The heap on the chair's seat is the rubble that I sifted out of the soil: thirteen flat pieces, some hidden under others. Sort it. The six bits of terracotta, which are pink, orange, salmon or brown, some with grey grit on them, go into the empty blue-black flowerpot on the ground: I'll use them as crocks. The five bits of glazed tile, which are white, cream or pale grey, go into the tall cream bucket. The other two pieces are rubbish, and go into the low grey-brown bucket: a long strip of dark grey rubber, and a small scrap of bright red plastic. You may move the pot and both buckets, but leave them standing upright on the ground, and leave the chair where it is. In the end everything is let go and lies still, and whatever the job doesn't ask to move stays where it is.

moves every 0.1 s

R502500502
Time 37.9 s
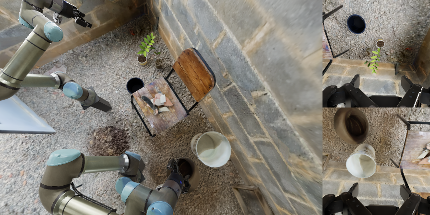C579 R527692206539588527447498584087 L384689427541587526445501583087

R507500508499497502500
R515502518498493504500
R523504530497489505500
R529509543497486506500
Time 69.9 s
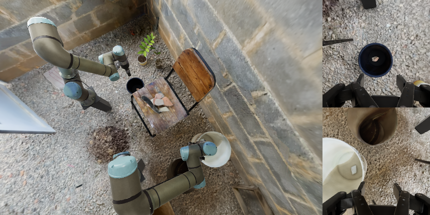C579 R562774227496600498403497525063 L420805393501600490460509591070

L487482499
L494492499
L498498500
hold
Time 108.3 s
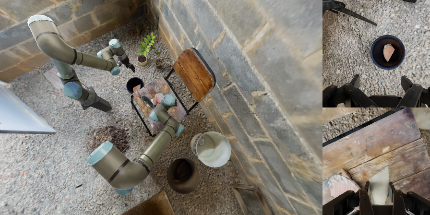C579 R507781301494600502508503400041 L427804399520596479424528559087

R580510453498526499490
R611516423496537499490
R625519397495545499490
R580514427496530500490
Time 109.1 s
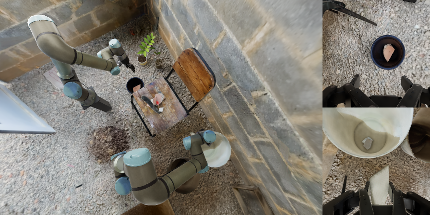C579 R569790243496600498432496427041 L427804399520596479424528559087

R536510426497523500490
R536510425497523500490
R514506468499510501490
R503503492
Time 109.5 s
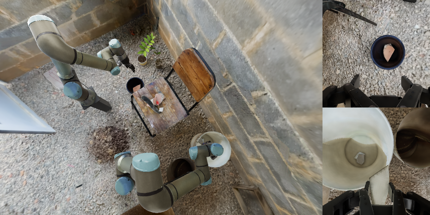C579 R578793223495600497418494443041 L427804399520596479424528559087

hold
hold
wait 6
R503503501
R512512503500502500490
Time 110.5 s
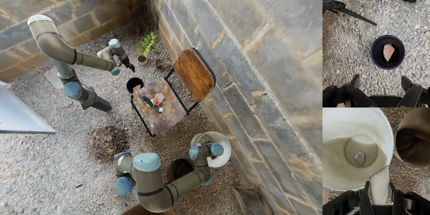C579 R579794223495600497418494443041 L427804399520596479424528559087

R526525505499504501490
R538540508499506502490
R546555509499507503490
R549569510499509503490
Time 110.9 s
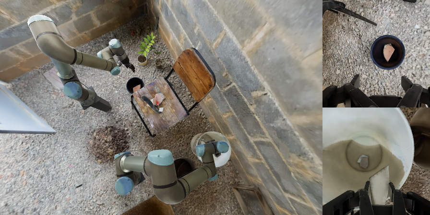C579 R593810226492600496414491449041 L427804399520596479424528559087

R549582510498510504490
R545594510498510504490
R538603509498510504490
R529607508498510504490
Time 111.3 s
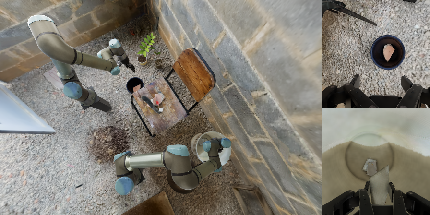C579 R609844229487599495409486461041 L427804399520596479424528559087

R520607506497510504490
R510603504497509504490
R502593502497508503490
R497578501498507502490
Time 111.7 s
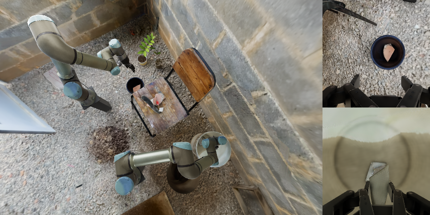C579 R613880230482598494406481472041 L427804399520596479424528559087

R495560501499505502490
R496537501499503501490
R498516501
R499504500
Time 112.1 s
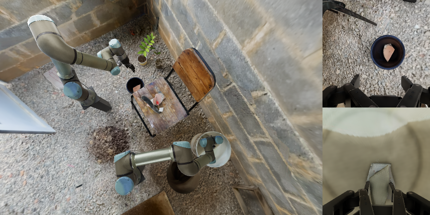C579 R612893230480598493405479476041 L427804399520596479424528559087

hold
hold
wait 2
R500500500500500500516
R500501500500500500516
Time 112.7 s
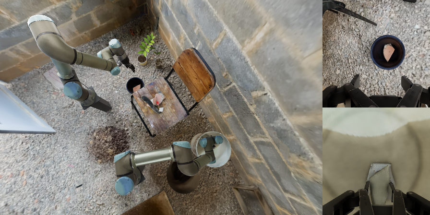C579 R612893230480598493405479476043 L427804399520596479424528559087

R500500500500500500516
R500500500500500500513
hold
hold
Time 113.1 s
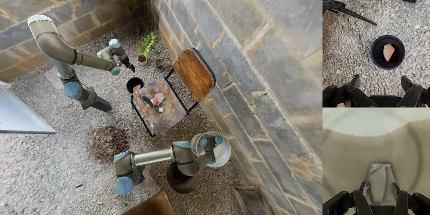C579 R612893230480598493405479476057 L427804399520596479424528559087

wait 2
R501494500
R503479500501498499500
R505456500501496498500
R505433500502494498500
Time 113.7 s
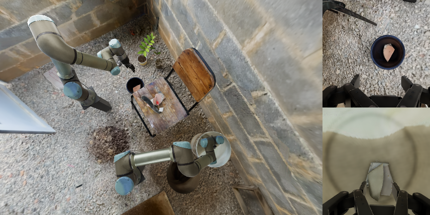C579 R612884230481598494406480473057 L427804399520596479424528559087

R502416499502493497500
R496404498503492497500
R488395496503491496500
R479391494502490496500
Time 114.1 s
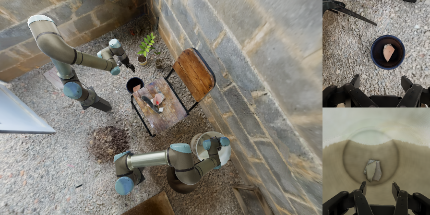C579 R609849230486599495408485463057 L427804399520596479424528559087

R469392492502490496500
R461398491502490496500
R454407490502490496500
R451419490502490496500
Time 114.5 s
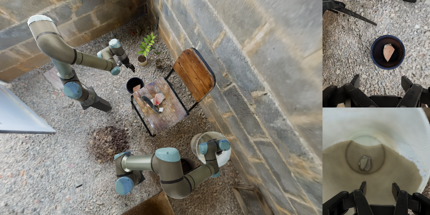C579 R594813226491600496414490451057 L427804399520596479424528559087

R452433490502492496500
R457448491501493497500
R466463493501495498500
R479478495500497499500
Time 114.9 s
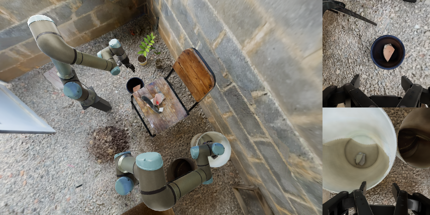C579 R580795223495600497418494444057 L427804399520596479424528559087

R490490498
R498497499
hold
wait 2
L506498498500501501500
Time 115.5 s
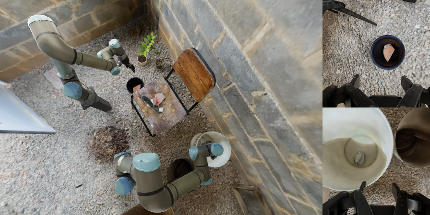C579 R578793223495600496418494443057 L427804399519596479424528559087

L524494491501505502500
L550487480503510504500
L573479465506514505500
L587471448508517506500
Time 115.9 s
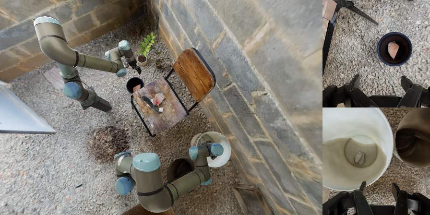C579 R578793223495600496418494443057 L446799390512598482431521569087

L593463431509519506500
L591457415509521506500
L583453404510521504500
L568452401510519503500
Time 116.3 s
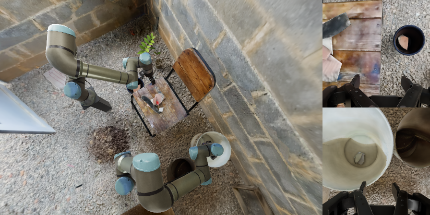C579 R578793223495600496418494443057 L478783359502600492451508587087

L552455407509517502500
L535463424507513501500
L520477450504509500500
L508490478502503500500
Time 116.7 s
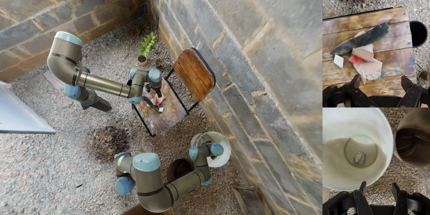C579 R578793223495600496418494443057 L490771334500600500464500593087

L502497494
hold
hold
hold
L500503496499501499500
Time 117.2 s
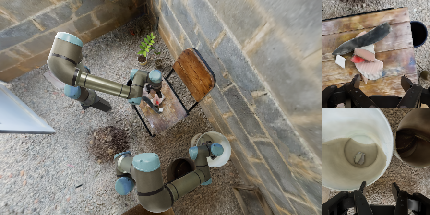C579 R578793223495600496418494443057 L491771333500600500464500593087

L498511489498502496500
L495521479497504492500
L491525473496505490500
L488524471495506489500
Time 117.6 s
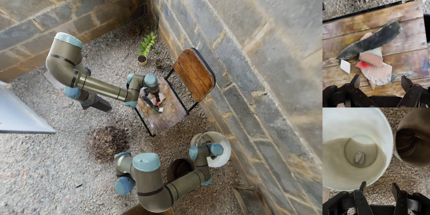C579 R578793223495600496418494443057 L489778326509599496469507595087

L487519475496505491500
L489512483497504493500
L495505492499501497500
L498501498
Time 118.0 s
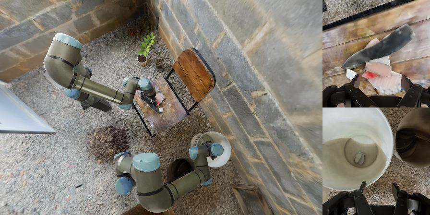C579 R578793223495600496418494443057 L485782321516598492474512596087

hold
hold
hold
L500503499499500494500
L500508499498500488500
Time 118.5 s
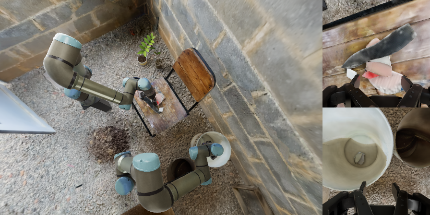C579 R578793223495600496418494443057 L485783320520598492474513596087

L499511498497501484500
L499511498497501485500
L499512498497500485500
L499513498497500485500
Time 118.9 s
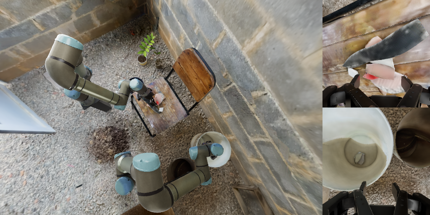C579 R578793223495600496418494443057 L485787320540591488478522595087

L501514498498500490500
L503514498499500496500
L504511499
L505508499
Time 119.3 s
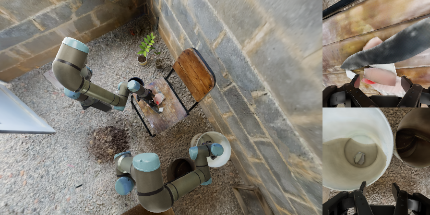C579 R578793223495600496418494443057 L486791319545588487479525595087

L503505499
L503504499
L501502500500500500469
L501501500500500500469
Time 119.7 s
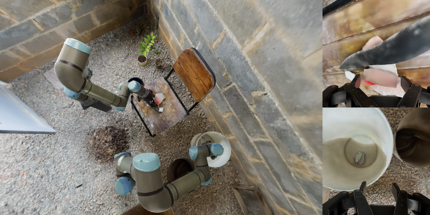C579 R578793223495600496418494443057 L487793319545588487479525595078

L500500500500500500471
L500500500500500500486
L500500500500500500486
L500500500500500500486
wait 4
L500495500
L500489500
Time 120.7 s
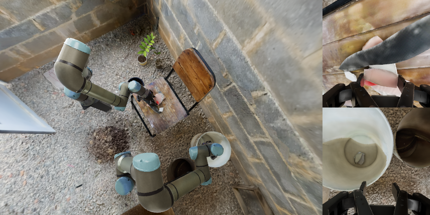C579 R578793223495600496418494443057 L487792319545588487479525595070

L500485500
L501486500
L501487500
L501487500
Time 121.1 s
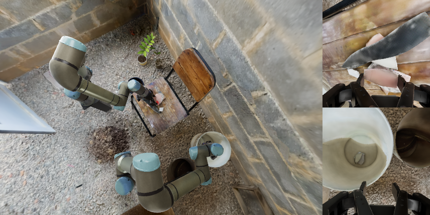C579 R578793223495600496418494443057 L487787319545588487479525595070

L500486500
L500486500
L500486500
L501487500
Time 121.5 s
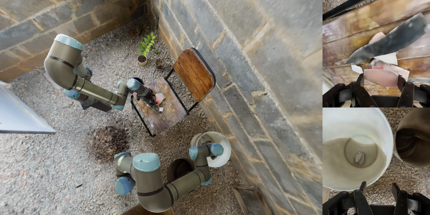C579 R578793223495600496418494443057 L487783319545588487479525595070

L501492500
L500496500
hold
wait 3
L495501512500499501490
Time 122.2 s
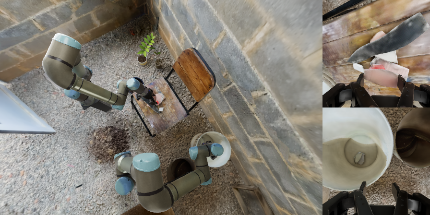C579 R578793223495600496418494443057 L487781319545588487479525595070

L480507543501495504490
L457514582501489509490
L430521612501484513490
L405523621500481515490
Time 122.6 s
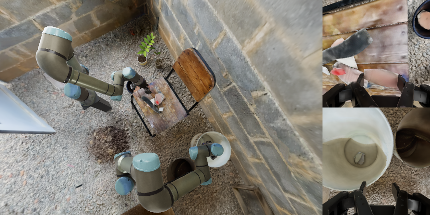C579 R578793223495600496418494443057 L469787349536593494463520591070

L432516578500487510490
L422515569498487510490
L409518564496485511490
L381521572495481513490
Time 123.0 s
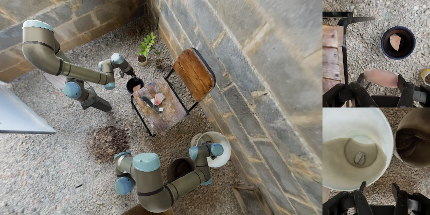C579 R578793223495600496418494443057 L436793378522597497443516581070

L403516545495485510490
L437510524497491506490
L472504510498496503490
L493501502
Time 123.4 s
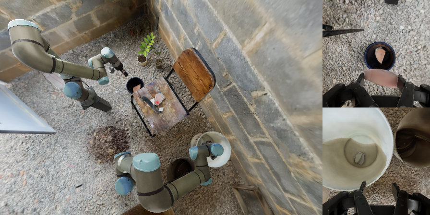C579 R578793223495600496418494443057 L415797387515599495434514574070

hold
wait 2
L502502500
L507508501
L514517503500500501490
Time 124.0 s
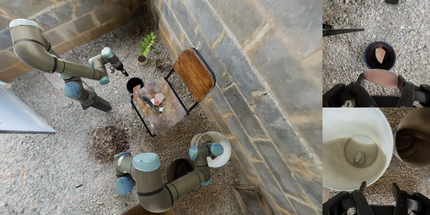C579 R578793223495600496418494443057 L416798387515599495434514573070

L521527504500501502490
L525537505499502502490
L528547505499502503490
L528557504499502503490
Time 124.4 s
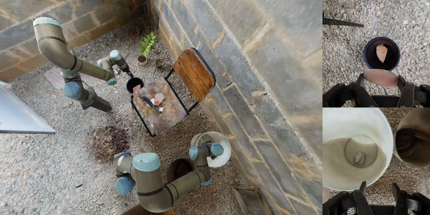C579 R578793223495600496418494443057 L425812389512599494435513575070

L527567503499503503490
L522576501499503503490
L517583499498503503490
L510588496499503504490
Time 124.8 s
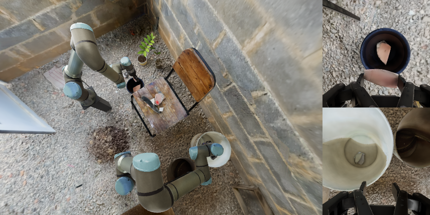C579 R578793223495600496418494443057 L433840389508599492437512577070

L502589493499503504490
L495588491499503504490
L488584490499502503490
L484578489499502503490
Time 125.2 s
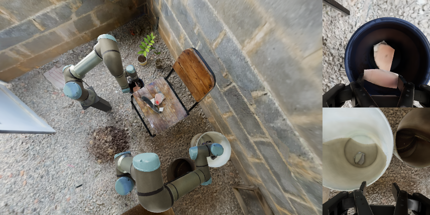C579 R578793223495600496418494443057 L431872386504599490439510579070

L481568488499502502490
L481556490499502502490
L483542492
L489526495
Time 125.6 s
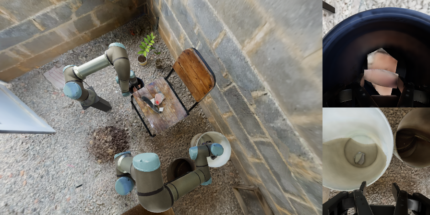C579 R578793223495600496418494443057 L425891383502599489440509580070

L495512497
L499503499
hold
hold
hold
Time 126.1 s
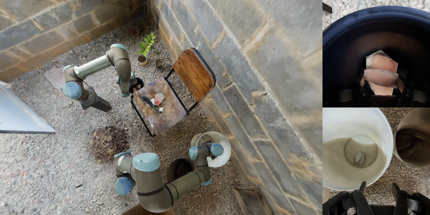C579 R578793223495600496418494443057 L424893383501599489440509580070

L500501499500500501516
L500502499500500501516
L500501499500500501516
L500500500500500500507
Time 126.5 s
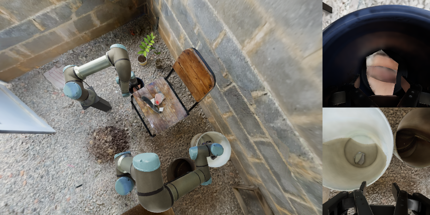C579 R578793223495600496418494443057 L424893383501599489440509580086

hold
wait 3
L502496502
L508485505
L515469511
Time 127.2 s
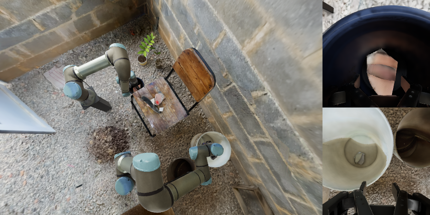C579 R578793223495600496418494443057 L426890384501599489440509580086

L522452516
L524437520501500499500
L524424522
L519415523502499500500
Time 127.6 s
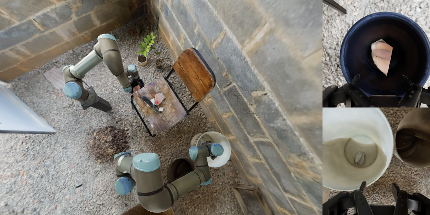C579 R578793223495600496418494443057 L434866391501600490440509580086

L513408522
L504406520
L496406517
L489411514501500499500
